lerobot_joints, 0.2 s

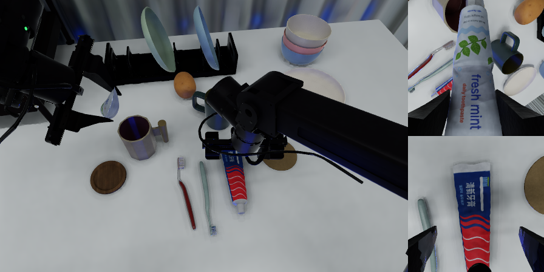R joints 33 113 96 -65 6 41, 347 -105 87, 18 -2 -98, -13 -99 -1, 86. L joints -12 108 123 -82 28 -79, 387 138 258, 20 -52 -83, 83 -37 43, 47. Camera 82 15 598, 54 -7 -84, -14 -99 0
{"right_j1.pos": 33.2, "right_j2.pos": 113.5, "right_j3.pos": 95.7, "right_j4.pos": -64.9, "right_j5.pos": 6.2, "right_j6.pos": 40.5, "right_grip.pos": 98, "left_j1.pos": -11.7, "left_j2.pos": 107.9, "left_j3.pos": 122.7, "left_j4.pos": -81.8, "left_j5.pos": 27.6, "left_j6.pos": -79.1, "left_grip.pos": 53}

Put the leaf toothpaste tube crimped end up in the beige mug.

{"right_j1.pos": 33.4, "right_j2.pos": 113.4, "right_j3.pos": 95.7, "right_j4.pos": -65.2, "right_j5.pos": 5.9, "right_j6.pos": 40.4, "right_grip.pos": 100, "left_j1.pos": -7.0, "left_j2.pos": 114.8, "left_j3.pos": 127.7, "left_j4.pos": -82.2, "left_j5.pos": 41.0, "left_j6.pos": -94.8, "left_grip.pos": 2}
